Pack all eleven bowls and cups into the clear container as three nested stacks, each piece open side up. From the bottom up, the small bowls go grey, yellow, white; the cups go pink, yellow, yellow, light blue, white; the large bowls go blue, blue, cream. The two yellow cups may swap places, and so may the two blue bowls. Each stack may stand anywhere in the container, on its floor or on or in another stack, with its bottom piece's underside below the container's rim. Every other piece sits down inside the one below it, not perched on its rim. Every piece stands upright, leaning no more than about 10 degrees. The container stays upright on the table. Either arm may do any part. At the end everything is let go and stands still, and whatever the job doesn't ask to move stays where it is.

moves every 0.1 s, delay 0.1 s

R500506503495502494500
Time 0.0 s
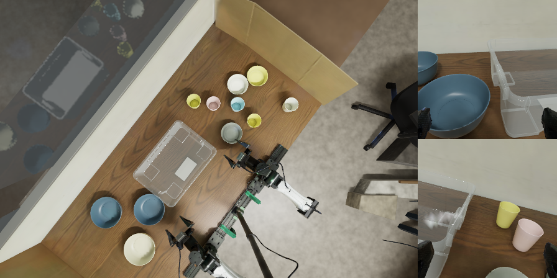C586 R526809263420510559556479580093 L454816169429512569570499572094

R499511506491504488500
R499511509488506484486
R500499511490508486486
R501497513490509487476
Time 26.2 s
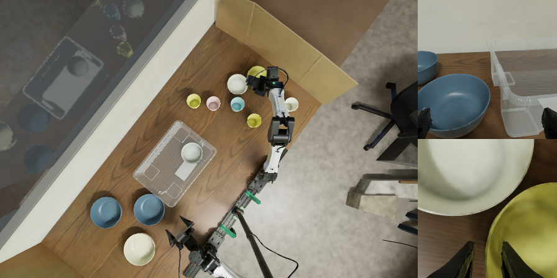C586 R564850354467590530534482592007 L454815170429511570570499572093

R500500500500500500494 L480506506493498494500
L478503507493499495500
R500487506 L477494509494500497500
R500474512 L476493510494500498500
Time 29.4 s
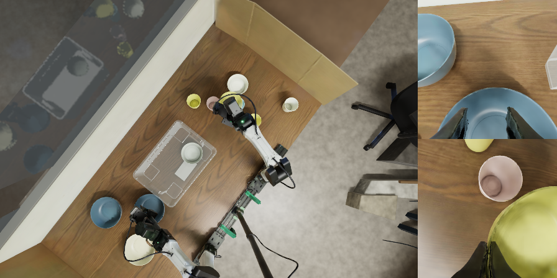C586 R517813306471591531544483588003 L408825184436565542561510578034

R485494473503509500497 L475497504494497499495
R489494477503509499497 L476496503495498500500
R487493475503509500497 L475496503494498500500
R486493473503510499497 L474498503494498499500
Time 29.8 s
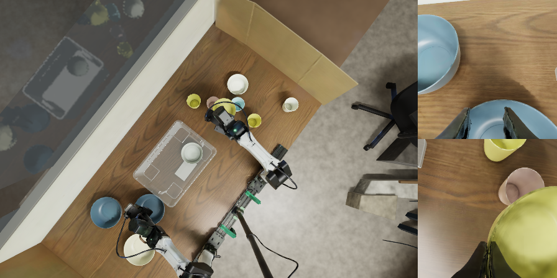C586 R510813298473591532547483587003 L403826186438569537560512579029

R489493477503509500497 L476497503495498500500
R487492477504509500497 L476498503494497500500
R484491476504510500497 L475498503493497499500
R488490480504509500497 L476498503495498500500
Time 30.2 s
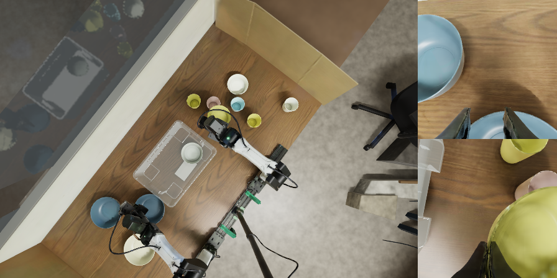C586 R503813288476592532549483586003 L397827188440574532559514579029

R483488481505509502497 L475498503495498500500
R479487481505510502497 L475500503494498498500
R482488485505509502497 L476499503495498499500
R479491483505509502497 L475500502494498499500
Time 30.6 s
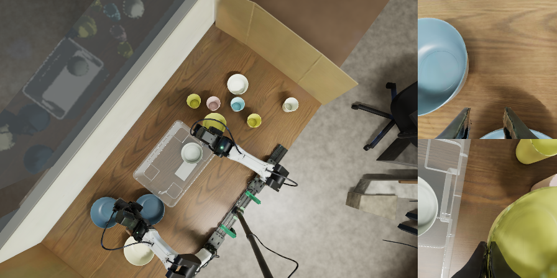C586 R496811279476591533551483584003 L391827190442577527559516579029

R479492481504510501497 L474501502494498499500
R481492486505509501497 L476500502495498500500
R479492484505509502497 L476502501494498499500
R478491482505509501497 L475502502493497498500
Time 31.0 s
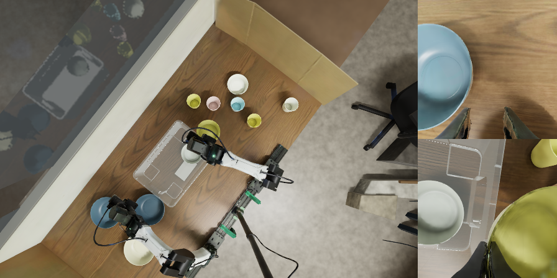C586 R489811271478592534554482582003 L387828191445581522558518579029

R480491485505509502497 L475501502495498500500
R478492484505509502497 L476503501495498500500
R480492485505509502497 L478504500494498499500
R479492485505508503497 L477505501495498499500
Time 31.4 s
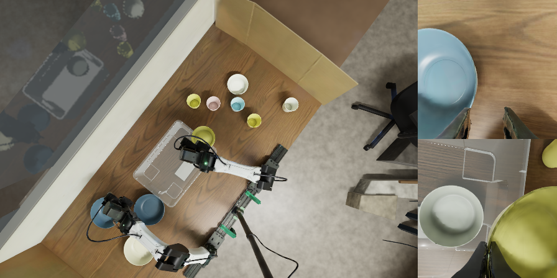C586 R482810263481592535557481580003 L381829193448583517558520579029

R487492492505507503497 L483504499496498500500
R490492495505507502497 L487505498497499501500
R491492496505506502497 L489505497497499501500
R489493495505506502497 L489506498497499501500
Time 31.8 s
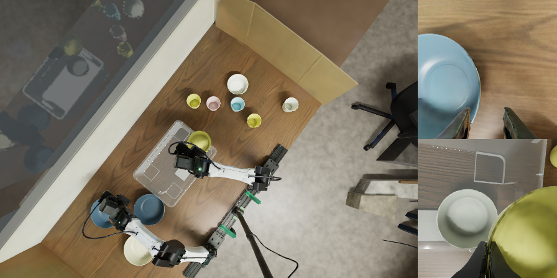C586 R477810258481592536559482579003 L378830194448584515557521579029

R490494495505505502497 L490507497497499500500
R491494497505505502497 L491507497
R493494498505504502497 L491505497
R494494499505504502497 L491505497
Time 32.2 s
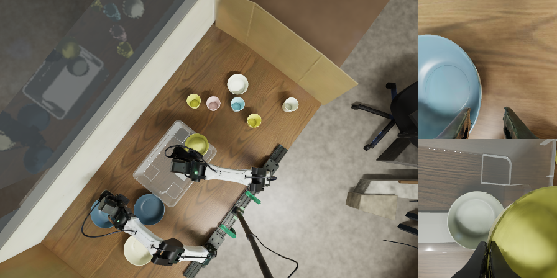C586 R475810255482592536560482578003 L377832194449585513557522579029

R494494498505504502497 L491505497
R494494499505504502497 L491505497497499500500
R495494501505504501497 L491504497
R497494503505503501497 L492503497
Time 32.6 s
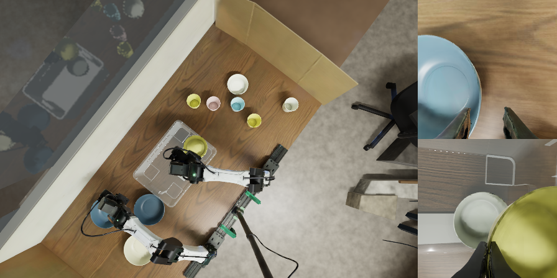C586 R473810253482592536561482577003 L376833194449585512557522579029

R498494504505503502497 L493502497
R499494504505502502497 L494502497
R499494504505502502497 L494502497
R499494504505502502497 L495503497
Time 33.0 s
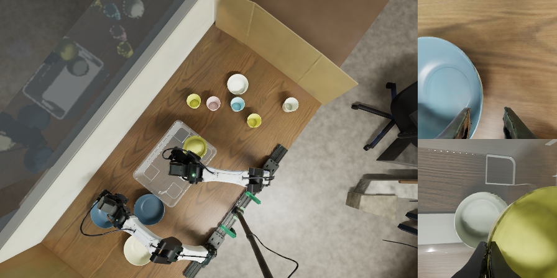C586 R473810254483591537562481576003 L375833194449585512556523579029

R499495504504502502497 L497502497
R499495503503502502497 L498500498
R500496502
R500497501
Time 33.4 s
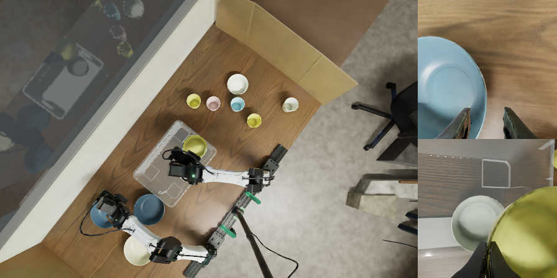C586 R473809254482590540563479575003 L374834194448585511556524579029

R500498500
hold
hold
hold
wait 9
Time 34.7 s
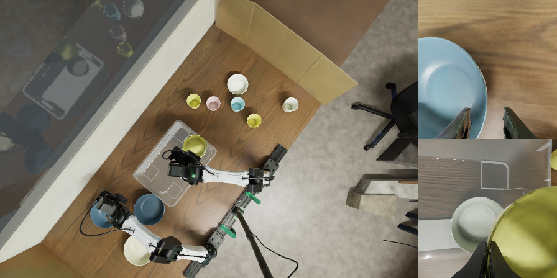C586 R473808255482589541564479574003 L374833194448585511556524579029

hold
hold
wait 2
R495506492 L499503498
R491511484 L498506497
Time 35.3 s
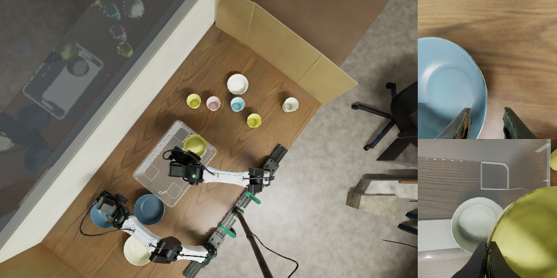C586 R473808254481589541564479574003 L374833193448585511556524579029

R488521481 L496510495
R488531483 L496513494
R494544490500502496497 L499518494
R499553494501502494497 L502522495
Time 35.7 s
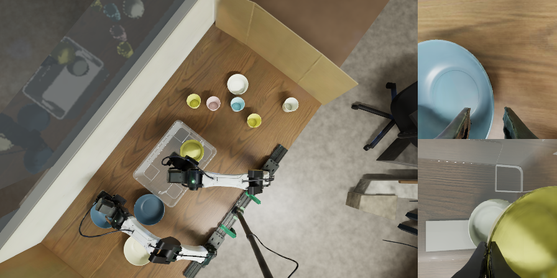C586 R468811248476589539563484576003 L371834192446584511555525580029

R501556498501502493497 L506527496499501497500
R502555500501502493497 L507528497499501497500
R502553501502501493497 L507527497499501496500
R504551501502501493497 L507524497499501496500
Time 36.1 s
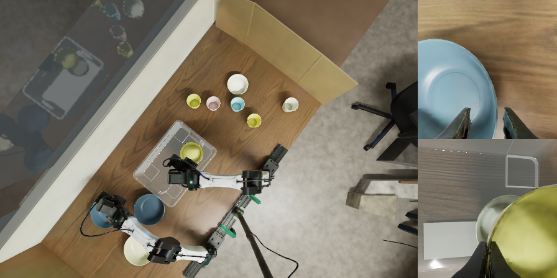C586 R467824246476589539564484575003 L371838192446583511555525580029

R505542502502501493497 L507519497499501497500
R505538503502501494497 L507517497499501497500
R504534503502501495497 L507516498499501497500
R505534503502501494497 L507516498
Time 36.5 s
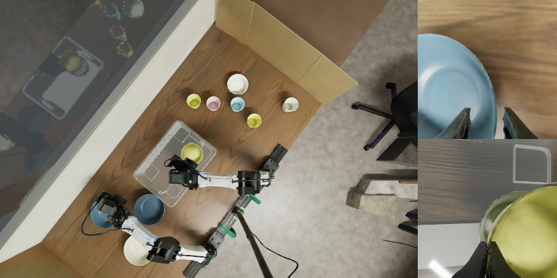C586 R467832246476589539564484575003 L371840191446584511555525580029

R506532503502501493497 L507516498
R505530503502501494497 L507517498499501497500
R504527503502501494497 L506517498499501497500
R504527503502501494497 L506517498499501497500
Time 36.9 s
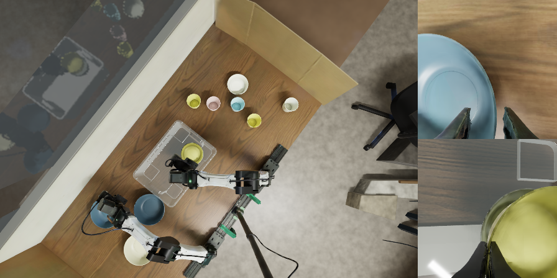C586 R467836246477589539564483575003 L371841191446583511555525580029

R504525503501501494497 L507516498499501497500
R504522503501501495497 L505514499
R502520503501501495497 L504513500
R501519503501501495497 L502512501500501498494
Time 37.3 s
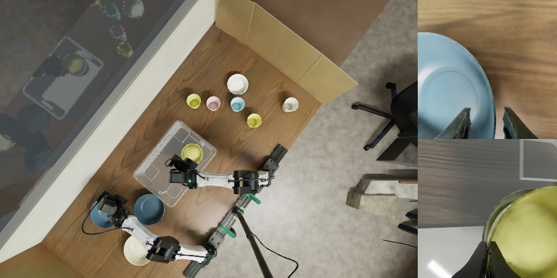C586 R467838246477589539564483575003 L371843191447584510555525580029

R500519503501501494497 L500509502500501498494
R499516503502501495497 L500505502
R499514503502501496497 L499501503
R498510503502501497497 L500499502
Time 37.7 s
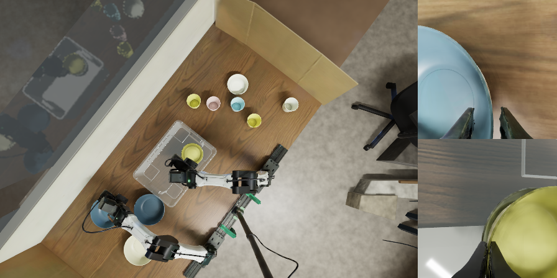C586 R467840246479590539563482575003 L371845191448585510555525580024

R498510503501501497497 L500498502
R498510503501501497497
R499508502501501497497 L500499502
R499504502 L500499502
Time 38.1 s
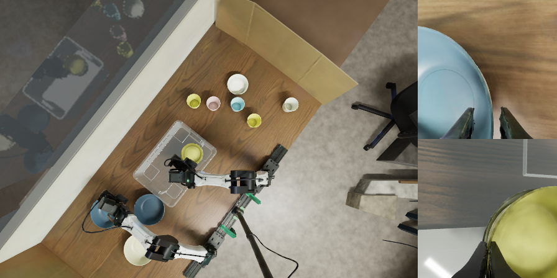C586 R467843246482590540563479575003 L371845192448585510555525580024

R498500502
hold
hold
hold
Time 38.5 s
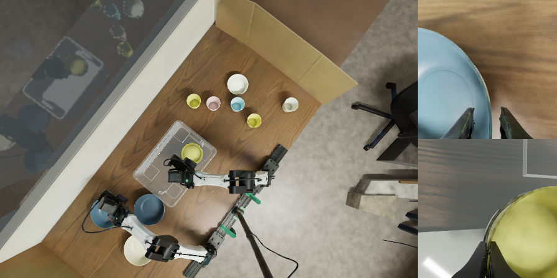C586 R467842247482590540563479575003 L371845192448585511556524579024

hold
R501501500500500500517 L500500500500500500476
R500500500500500500517 L500500500500500500476
R501500500500500500512 L500500500500500500494
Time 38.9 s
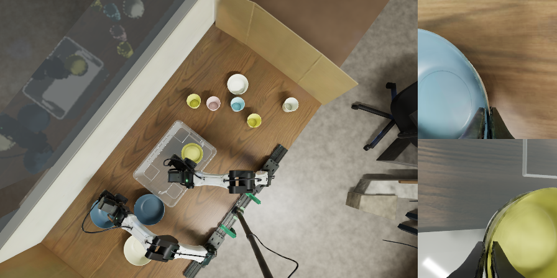C586 R467842247482590541563479574019 L371845192448585511556524579003

hold
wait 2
R494487499
R488473499
R485474499
